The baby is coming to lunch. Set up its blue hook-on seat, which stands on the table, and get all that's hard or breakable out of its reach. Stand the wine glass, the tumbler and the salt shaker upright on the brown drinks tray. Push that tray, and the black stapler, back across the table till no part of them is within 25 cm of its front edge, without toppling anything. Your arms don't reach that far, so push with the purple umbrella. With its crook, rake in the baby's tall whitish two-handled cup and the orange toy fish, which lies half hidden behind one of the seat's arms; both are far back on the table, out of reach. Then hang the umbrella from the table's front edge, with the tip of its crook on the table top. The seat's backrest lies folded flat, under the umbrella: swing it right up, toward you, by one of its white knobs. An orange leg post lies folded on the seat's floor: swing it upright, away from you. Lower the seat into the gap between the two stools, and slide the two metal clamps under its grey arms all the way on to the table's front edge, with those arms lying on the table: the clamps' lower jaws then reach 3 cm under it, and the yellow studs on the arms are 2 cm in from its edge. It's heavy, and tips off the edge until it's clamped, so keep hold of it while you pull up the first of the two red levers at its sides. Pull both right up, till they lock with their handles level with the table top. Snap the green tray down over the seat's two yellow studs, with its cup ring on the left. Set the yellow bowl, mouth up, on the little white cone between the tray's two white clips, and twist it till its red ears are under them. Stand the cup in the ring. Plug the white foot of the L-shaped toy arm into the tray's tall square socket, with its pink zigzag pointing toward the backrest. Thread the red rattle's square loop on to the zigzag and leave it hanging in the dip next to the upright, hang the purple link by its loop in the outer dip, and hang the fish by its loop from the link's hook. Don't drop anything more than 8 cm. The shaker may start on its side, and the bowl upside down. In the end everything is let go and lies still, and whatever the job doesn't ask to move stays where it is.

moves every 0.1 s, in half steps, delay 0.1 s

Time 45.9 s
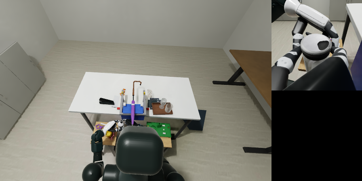C552 R470771358407533487489507599050e546769291 L468775357593535511486506599070e434779274

R498494498
R498496498
L480494499
L462488498500498500500
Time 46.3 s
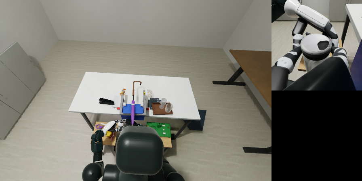C552 R470770358407533487489506599050e546769291 L468775357593535510487506599070e433779274

L468490500
L470490498
L474488496
L470488496e462492496
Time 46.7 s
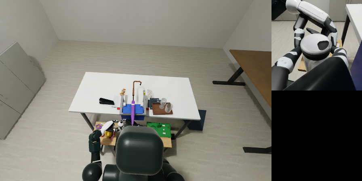C552 R470770358407533487489506599050e546769291 L463774356593536510486507599070e430778274

L472490498e462492495
L480494497
L488498497
L488496497
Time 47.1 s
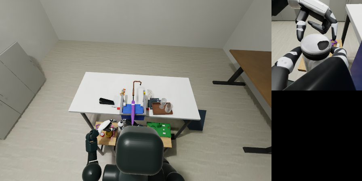C552 R470770358407533487489506599050e546769291 L458772357593536512485506599070e424777274

L484494495
L482496495
L484498497
L490498497e480496495
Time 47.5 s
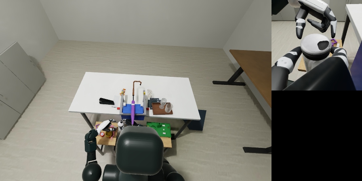C552 R470770358407533487489506599050e546769291 L457771356593536511486506599070e422776274

L496498498e484496495
L496502498
hold
hold
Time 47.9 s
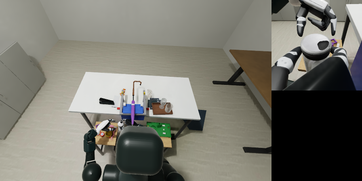C552 R470770358407533487489506599050e546769291 L455770356593536512485506599070e420776274

hold
hold
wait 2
R530498500504506500500 L480490499506494502500
R560496498508514499500 L462478498512490505500
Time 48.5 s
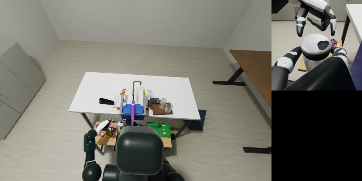C552 R470770358406533488489506599050e546770290 L455770356593535512485505599070e420776273

R556500496506512500500 L466482498510492505500
R566506500506516500500 L458478499512490507500
R574506499506520500500 L452474497516488507500
R584500500508522499500 L442470496519484509500
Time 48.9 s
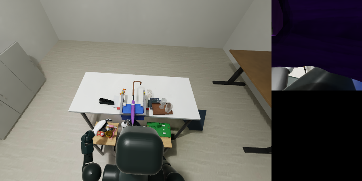C552 R480768357406533497497500600050e551773285 L448766356591537521479497598070e418775270

R558506498504514498500 L462482496510490505500
R558506500504514498500 L462482496510490505500
R568502504506520498500 L452474497516488507500
R580498505508524497500 L442470496519484509500
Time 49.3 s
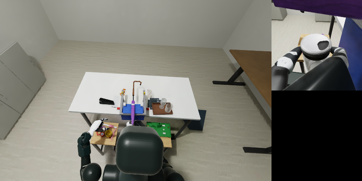C552 R491767357406532509507495600050e556775278 L440762356587538531471488595070e416775267

R556506500502516498500 L462482496511490507500
R556506502502516498500 L462482496511490507500
R567500508504522500500 L452474497514488507500
R579496511506526500500e506508466 L442470496519484509500
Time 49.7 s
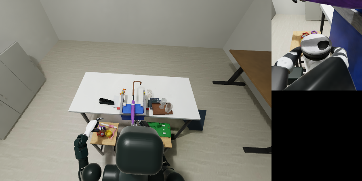C552 R502766358408532522520491598050e560777273 L431758356583538542465478591070e414774264

R554504504502516498500 L462482496512490507500
R548502505500516500500 L462484496510490505500
R557496512502520500500 L450478497512486507500
R567492518504526500500 L440474498515484509500
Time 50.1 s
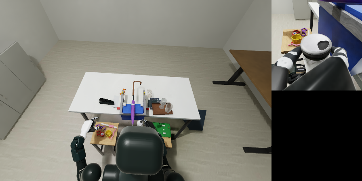C552 R514765360412532535533489594050e561778268 L423753355577537552459467585070e412774262

R572494521504528500500e483504487 L452480497512488507500
R570494521502526500500e477504491 L462486498510490505500
R562492522502524502500 L468490498508492503500
R552488529502522504500 L478494497504494504500e487494489
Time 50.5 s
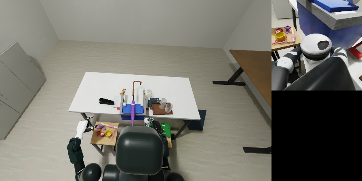C552 R530764365421531553552486585050e559778266 L415749355572535560454458578070e411773260

R556486536502524502500 L488500499e487494489
R563484544504526502500 L496504498
R536486528504514502500e469496520
R530488532502514502500e462494529
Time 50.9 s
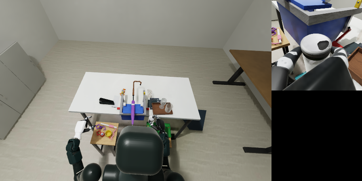C552 R541762371430529565564486575050e557778269 L412748355570535563453456577070e410773259

R529484542500518506500
R538478554502522506500
R523478539504512504500
R521480543502512504500
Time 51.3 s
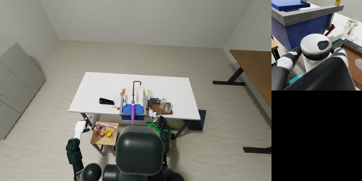C552 R548760378438527574574488566050e552776275 L412748355570535563453456577070e410773259

R530482556500518504500e467480554
R539476568500522504500e460472567 Le489494493
R507474546502510506500 Le489494493
R489474549500506506500
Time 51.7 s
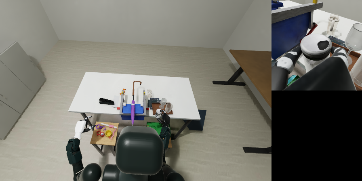C552 R557759388449528581583490555050e548773283 L412748355569535563453456576070e409772258

R502484554496512506500
R506484556496512504500
R505480548500508502500e471470548
R505482540500506502500e471472542
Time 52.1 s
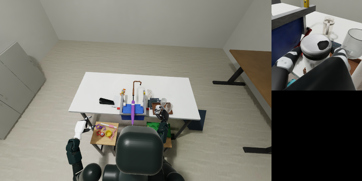C552 R558758396454528584587494550050e545769291 L412748355569535563453456577070e408772258

R488486533498504504500
R482488527
R491490523498502502500
R499496520496504500500e481482521
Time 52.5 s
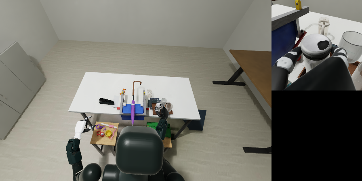C552 R557757401456529585588498547050e540765297 L412748355569535563453456577070e408772258

R501496520498504500500e477480522
R491492521500502502500
R489490519 Le490494495
R491490513 Le492496495
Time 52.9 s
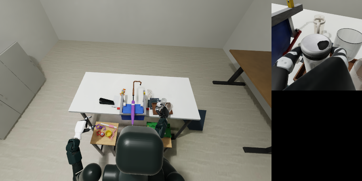C552 R560758404460531586591500543050e538763300 L412748355569535563453456576070e408772257

R496492506
R500492502
R500494502
R502494502
R502494502
R500494502
R500496502
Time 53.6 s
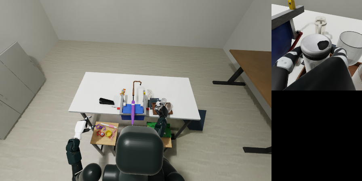C552 R558758405459531586590500543050e537762300 L412748355569535563453456576070e407772257

hold
hold
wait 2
R500514500
R502526498
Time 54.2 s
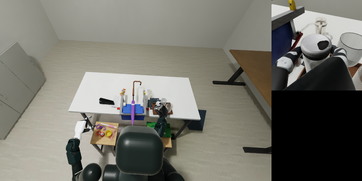C552 R558758405459530586590499543050e537762300 L412748355569535563453456577070e407772257

R502534496
R502526496
R502522496
R502516498500498500500
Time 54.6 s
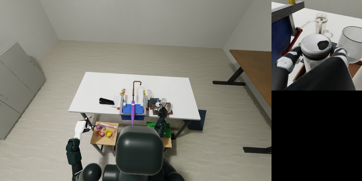C552 R558762405459531586590498543050e538763299 L412748355569535563453456577071e407772257

R500520498
R504520498
R504520498
R504520498
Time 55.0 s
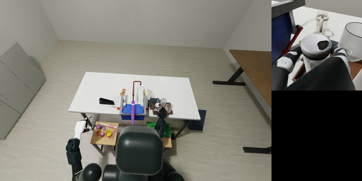C552 R557764405458531586590498544050e538763299 L412748355569535563453456577071e407772257

R506514498
R504510498
R504510498
R504510498
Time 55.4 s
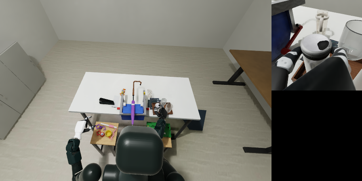C552 R558765405458530586589497545050e538763299 L412748355569535563453456577071e407772257

R504510498
R504510496
R504508498
R502506498
R502502498
R502502500
R502502500500500500518
R502502500500500500518
R502500500500502500508
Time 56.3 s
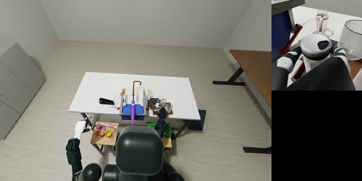C552 R558765405458530586590497544053e539763299 L412748355569535563453456577071e407772257

hold
hold
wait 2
R505494484
R510486469500498498500
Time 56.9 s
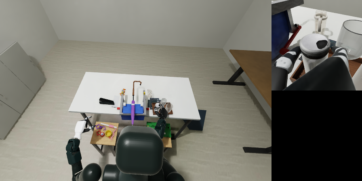C552 R559765405459529586590497544057e539764298 L412748355569535563453456577071e407772257

R515490461
R518496465
R514500471
R508500475
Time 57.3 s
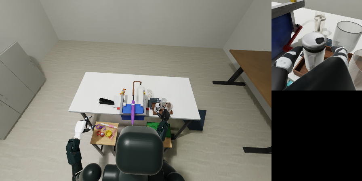C552 R562762399459529586590496544057e539766295 L412748355569535563453456577071e407772257

R505502484
R503504488
R501502488
R503500486
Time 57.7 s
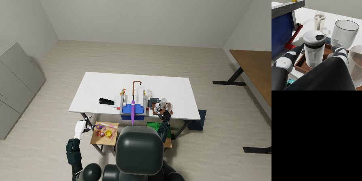C552 R564761396459529586590496544057e539767293 L412748355569535563453456577071e407772257

R505500484
R503502486e488500495
R501504492e488498499
R494500498
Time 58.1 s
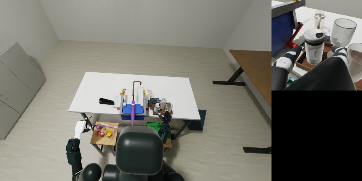C552 R565761394459530586590496544057e539768292 L412748355569535563453456577071e407772257

R492498501
R494500500
R494500500
R494500500
hold
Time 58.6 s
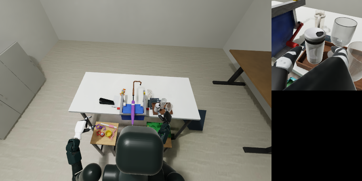C552 R565761393459530586590497544057e538768291 L412748355569535563453456577071e407772257

hold
hold
hold
R494490498503498490492
R486480497507494480492
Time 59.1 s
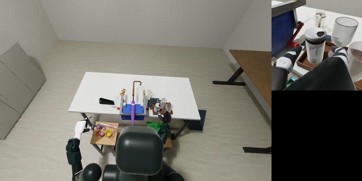C552 R564761393459531586590496544057e538768291 L412748355569535563453456577071e407772257

R480474493510490471500
R483476489510490465500
R483478487510490463500
R485476487512490465500
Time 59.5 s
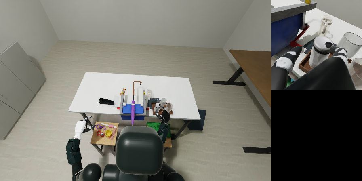C552 R558755393458533585583475550055e540769289 L412748355569535563453456577071e407772257

R485478487512488465500e551518479
R485478487512488463500e559516480
R497482486512490463500
R501482486512490465500
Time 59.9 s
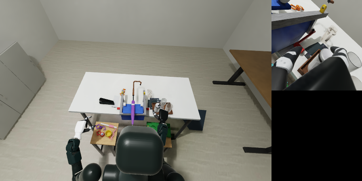C552 R551750391458536583568452555055e546772286 L412748355569535563453456577071e407772257

R491482485512488463500
R483478485514488463500
R485480485514486465500
R483480485512486465500
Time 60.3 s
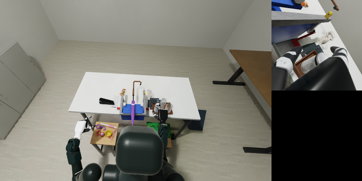C552 R547746388459539583548432556055e553773284 L412748355569535563453456577071e407772257

R485482485512486465500
R481480483514484465500
R481480483516484465500
R481480483516484467500
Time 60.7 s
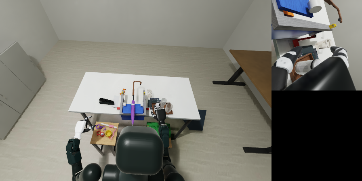C552 R541742385459542581524419553055e560773284 L412748355569535563453456577071e407772257

R479480483516484467500
R477480483516484465500e563484508
R473482482516482467500e567480512
R481482483516482467500
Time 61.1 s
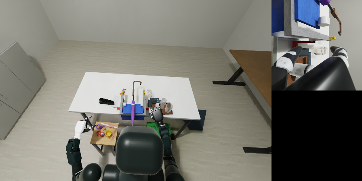C552 R533740380458543580498412547055e569771284 L412748355569535563453456577071e407772257

R481482483516482467500
R475482484516482467500
R465486480516478467500e564462526
R461486481516478469500e568456530
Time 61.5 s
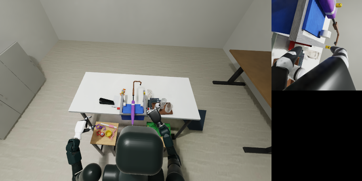C552 R527738376457545578472411536055e578767287 L412748355569535563453456577071e407772257

R471482484518480469500
R471478486518480471500
R459486483518476471500
R451492481516476473500e541444545
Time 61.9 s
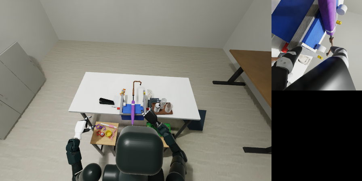C552 R519737372455547575449417522055e587760293 L412748355569535563453456577071e407772257

R469490492511484485500e541448537
R488482503511490487500
R486482503509492487500
R474492494507488488500
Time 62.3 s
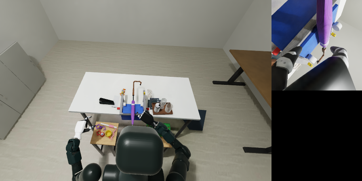C552 R511737369451548573437423509055e591753299 L412748355569535563453456577071e407772257

R474496494507488489500e516462529
R484494497506492494500e520462525
R494488504506496496500
R496484506506498498500
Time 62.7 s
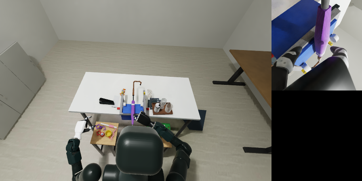C552 R505739366449550570431428502055e592748303 L412748355569535563453456577071e407772257

R488492501504496498500
R486496497504494498500e507476518
R486498497504494496500e509472519
R494490502
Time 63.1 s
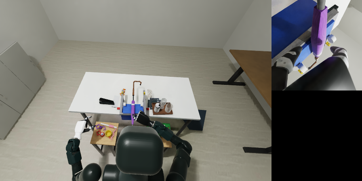C552 R503739366448550569429430498055e593745305 L412748355569535563453456577071e407772257

R500486506
R500492504
R502494504
R502494502
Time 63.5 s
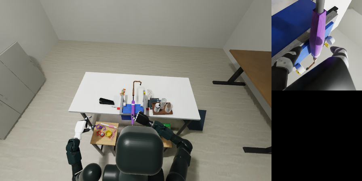C552 R502738366448550569428431496055e593743307 L412748355569535563453456577071e407772257

R502496502
R502496502
hold
hold
hold
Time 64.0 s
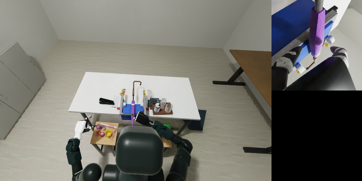C552 R502738366448550570428430497055e593743307 L412748355569535563453456577071e407772257

hold
R489508509
R479514515
R477514518
R478510507500496502500
R482508507
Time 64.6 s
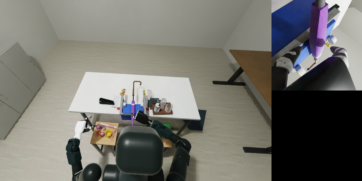C552 R501740369449550570429430498055e591744308 L412748355569535563453456577071e407772257

R486508507
R484510507
R484508507
R484508507
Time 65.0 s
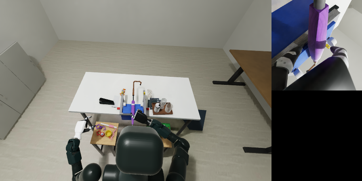C552 R499741371448550570429430498055e589745309 L412748355569535563453456577071e407772257

R486508505
R490506503502500500460
R492502501502500500460
R496500498500500500483e502494504
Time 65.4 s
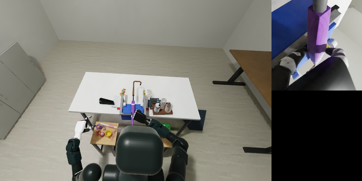C552 R497743372448550570429430497033e587745309 L412748355569535563453456577071e407772257

R496500498500500500483e504492504
R498500498502500500483
hold
hold
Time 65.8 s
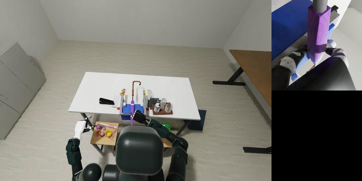C552 R496743372448549570429429497033e587744310 L412748355569535563453456577071e407772257

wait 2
R502476500
R504452502
R508438493
R511426485508496501490
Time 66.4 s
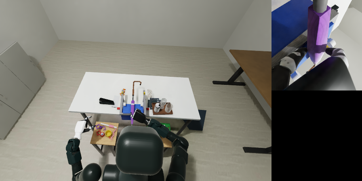C552 R497739372449550570429429499033e588743311 L412748355569535563453456577071e407772257

R524436466514492503490
R537452453518492505490
R543462449518494507490
R558462442522496507490
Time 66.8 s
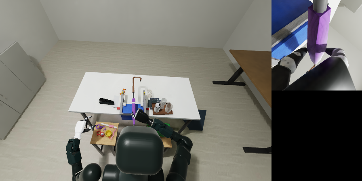C552 R500727365444542571432428488033e594739309 L412748355569535563453456577071e407772257

R572452435526496506490
R575456445526500502490
R571468459522504501490
R568470463520506501490
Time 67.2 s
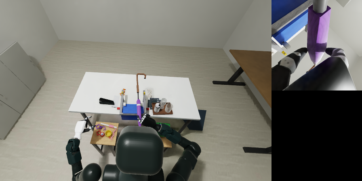C552 R512718354441527576435428474033e605738300 L412748355569535563453456577071e407772257

R543484477512504499490
R545486481514506497490
R557474478520508497490
R568466473524508498490
